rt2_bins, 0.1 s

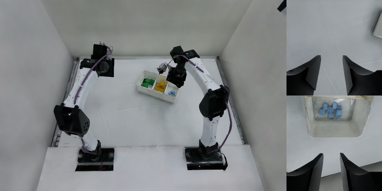R 380 -181 175, 14 12 -98, 95 -31 9, 31. L 412 243 238, 64 -1 -77, -8 -100 -5, 44. Camera -179 38 963, 52 0 -86, -1 -100 0

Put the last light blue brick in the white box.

0 128 128 126 128 129 128 169 128 128 128 128 128 128 136
